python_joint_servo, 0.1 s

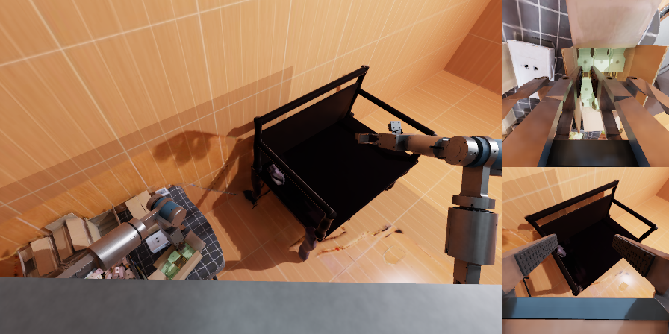R joints 121 -75 -84 -94 18 77 -5, 639 -398 468, 76 1 -65, 0 -100 -1, 93. L joints -100 -92 123 -62 -4 75 8, 381 298 58, -6 2 -100, -63 -77 2, 14. Torso joints 80. Base. Camera 53 1 1049, 61 1 -79, 1 -100 0
right.servo_j([2.117, -1.301, -1.460, -1.641, 0.307, 1.352, -0.088])
right.gripper.move(0.093)
left.servo_j([-1.739, -1.607, 2.142, -1.084, -0.073, 1.306, 0.139])
left.gripper.move(0.014)
torso.move(0.080)
base.move(0.000, 0.000, 0.000)

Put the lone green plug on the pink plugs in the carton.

left.servo_j([-1.717, -1.593, 2.140, -1.119, -0.072, 1.314, 0.140])
left.gripper.move(0.000)
